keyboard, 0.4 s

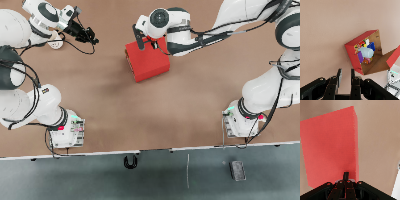R -6 896 635, -10 92 38, -32 -39 86, 0. L -322 911 640, 62 78 -4, 78 -62 -6, 24. Camera 1139, -1 95 31, 100 1 0

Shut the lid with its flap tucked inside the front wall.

R> a10 f36 w26 k9 l3 L> x1
